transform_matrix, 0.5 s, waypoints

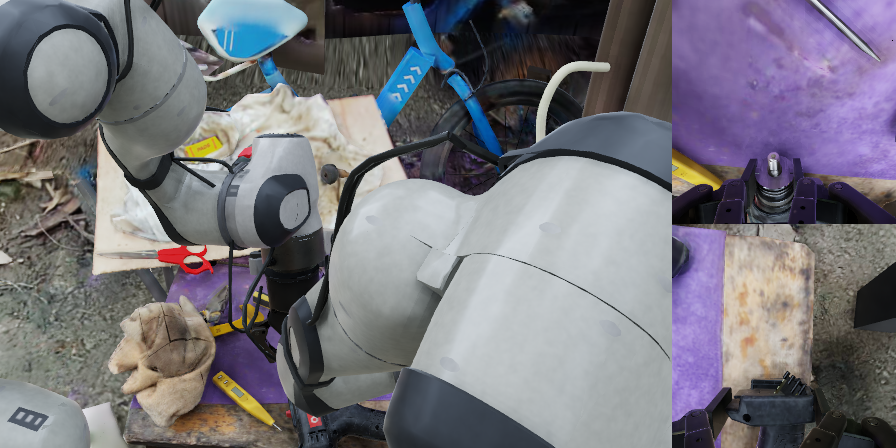R 251 -123 43, 1 -21 -98, -99 -12 2, 70. L 320 36 26, -41 -12 -90, 27 -96 0, 33. Camera -317 -59 913, 74 6 -68, 7 -100 0
right matrix: 0.121 -0.993 0.007 0.251 -0.971 -0.120 -0.207 -0.123 0.207 0.018 -0.978 0.043; gripper: 0.070
left matrix: 0.870 0.273 -0.412 0.320 0.245 -0.962 -0.119 0.036 -0.429 0.003 -0.904 0.026; gripper: 0.033

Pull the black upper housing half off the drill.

right matrix: 0.127 -0.992 0.022 0.252 -0.970 -0.129 -0.205 -0.124 0.206 0.004 -0.978 0.074; gripper: 0.030
left matrix: 0.868 0.278 -0.411 0.322 0.251 -0.960 -0.120 0.034 -0.428 0.001 -0.904 0.025; gripper: 0.000
